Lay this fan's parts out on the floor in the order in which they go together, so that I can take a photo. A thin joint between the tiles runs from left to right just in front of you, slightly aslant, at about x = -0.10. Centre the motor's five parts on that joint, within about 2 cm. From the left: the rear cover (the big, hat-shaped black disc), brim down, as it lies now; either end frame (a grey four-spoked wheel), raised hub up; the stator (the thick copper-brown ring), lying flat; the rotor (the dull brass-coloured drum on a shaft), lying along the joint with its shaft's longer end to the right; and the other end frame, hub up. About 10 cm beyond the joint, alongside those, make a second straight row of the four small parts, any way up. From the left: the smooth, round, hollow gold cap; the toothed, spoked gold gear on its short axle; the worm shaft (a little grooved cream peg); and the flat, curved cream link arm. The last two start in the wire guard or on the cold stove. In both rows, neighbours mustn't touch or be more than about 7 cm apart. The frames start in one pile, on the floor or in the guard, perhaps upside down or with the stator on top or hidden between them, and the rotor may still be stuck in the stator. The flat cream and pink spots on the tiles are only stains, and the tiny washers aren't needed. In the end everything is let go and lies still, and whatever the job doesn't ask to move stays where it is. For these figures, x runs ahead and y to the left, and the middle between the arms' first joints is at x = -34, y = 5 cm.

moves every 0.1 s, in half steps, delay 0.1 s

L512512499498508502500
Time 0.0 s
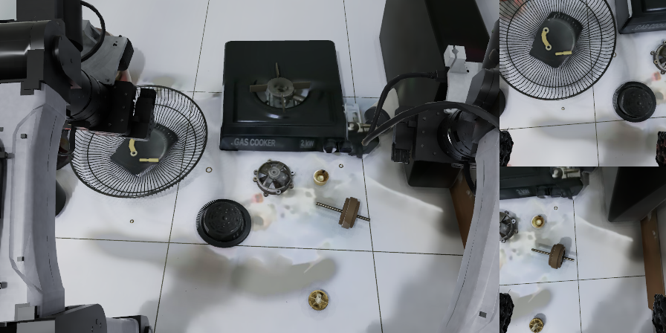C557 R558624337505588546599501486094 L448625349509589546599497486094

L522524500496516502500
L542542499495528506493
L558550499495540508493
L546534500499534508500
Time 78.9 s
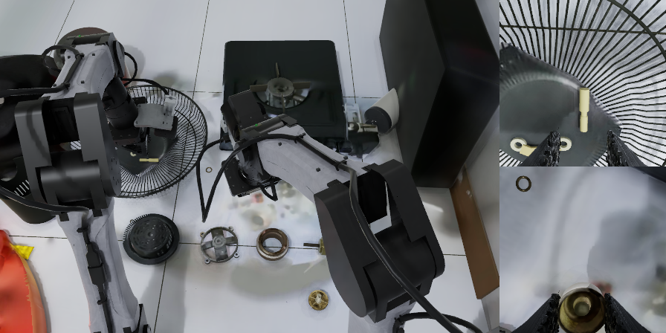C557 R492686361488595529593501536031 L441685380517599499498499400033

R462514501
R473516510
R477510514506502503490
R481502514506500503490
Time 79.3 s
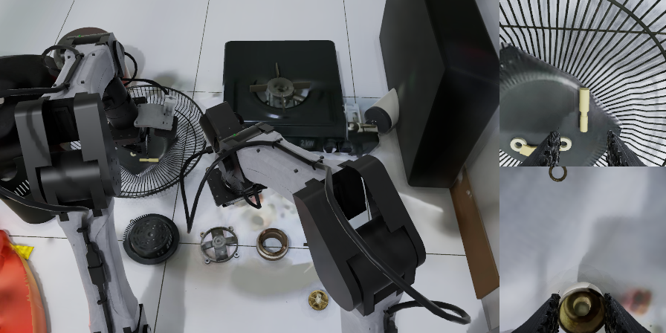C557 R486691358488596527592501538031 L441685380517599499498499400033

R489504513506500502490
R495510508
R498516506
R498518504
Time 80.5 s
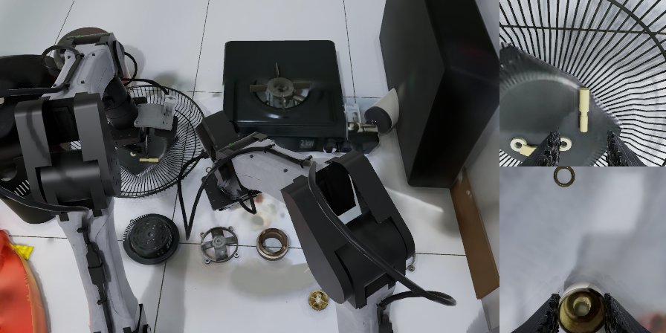C557 R484696360487595529592500539031 L441685380517599499498499400033

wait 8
R500498502500500502520
R500496502500500502520
R500496502500500502518
R500496502
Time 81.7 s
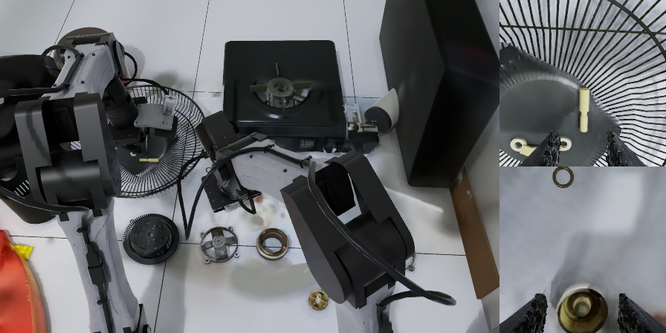C557 R484696360487595529592500538050 L441685380517599499498499400033

R500478500
R500460500
R513428485
R523398468
R542398444
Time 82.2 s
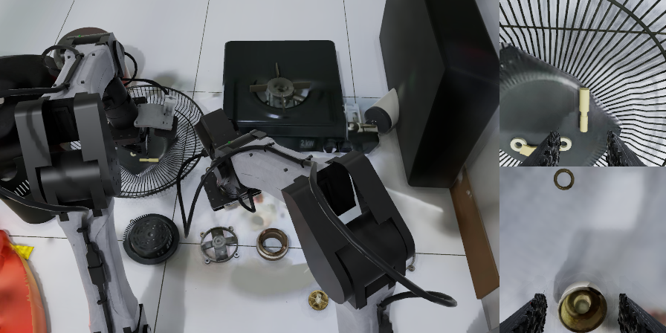C557 R485694359488595529592500538050 L441685380517599499498499400033

R550410430
R556442421
R563474413494500497500
R567484412494500497500
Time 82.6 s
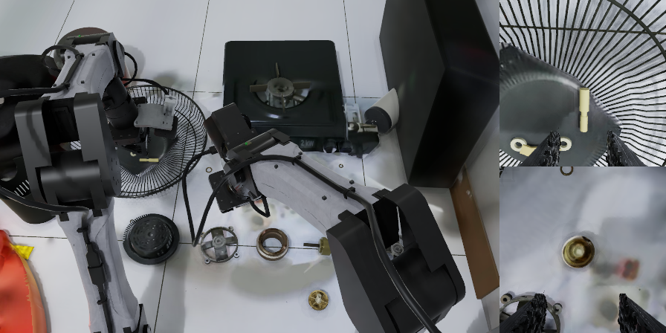C557 R489681351486594532592501538050 L441685380517599499498499400033

R564482419
R566476420
R564476421
R562480421
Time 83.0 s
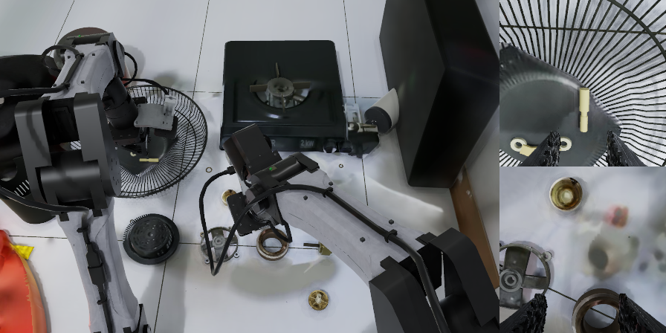C557 R499680338487594532593501537050 L441685380517599499498499400033

R562482419496496498506
R563486417496496498506
R561490415494494498500
R561490411494494498500
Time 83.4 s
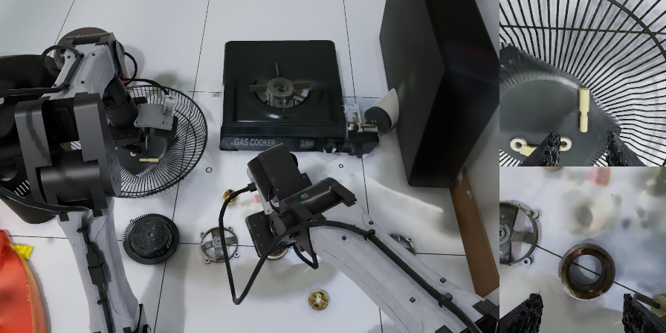C557 R506677329487594533593500536055 L441685380517599499498499400033

R559492407492494499500
R557494409492494499500
R556498405492492499500
R558500403490492499500
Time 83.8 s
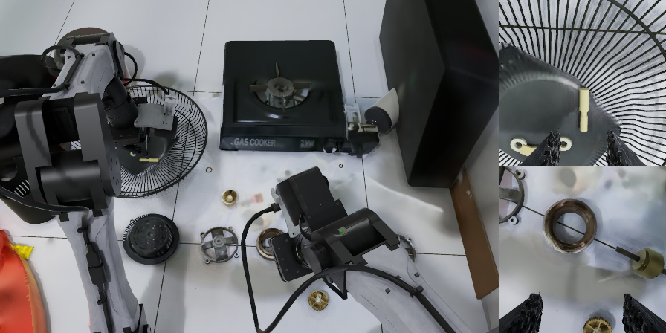C557 R516674318488593535594499535055 L441685380517599499498499400033

R554502403490492499500
R546510406488490499500
R537518413486488499500
R530524421486488501500
